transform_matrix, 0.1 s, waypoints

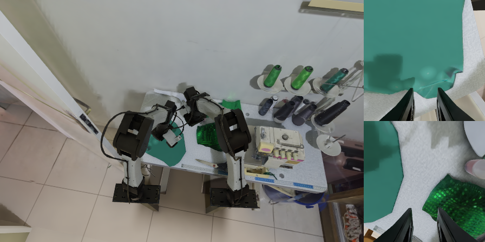R 372 -30 123, 8 7 -99, 54 -84 -1, 31. L 291 136 97, -3 13 -99, -78 61 10, 29. Camera -124 22 1047, 48 1 -88, 4 -100 1
right matrix: 0.840 0.535 0.085 0.372 0.531 -0.844 0.068 -0.030 0.108 -0.012 -0.994 0.123; gripper: 0.031
left matrix: -0.621 -0.783 -0.028 0.291 -0.780 0.613 0.126 0.136 -0.081 0.100 -0.992 0.097; gripper: 0.029

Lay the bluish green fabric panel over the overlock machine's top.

right matrix: 0.846 0.533 0.039 0.373 0.532 -0.846 0.022 -0.002 0.044 0.002 -0.999 0.102; gripper: 0.030
left matrix: -0.557 -0.830 -0.016 0.267 -0.829 0.554 0.073 0.165 -0.051 0.054 -0.997 0.091; gripper: 0.030
